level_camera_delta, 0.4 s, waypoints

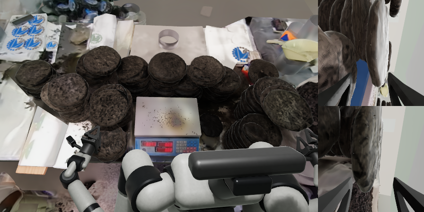R 637 715 289, -1 22 98, -1 -98 22, 53. L -250 868 353, 25 23 94, 6 -97 22, 48. Camera 1079, 4 87 50, 100 -5 0

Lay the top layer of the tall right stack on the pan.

R499529501510502501501 L500500500500500500499
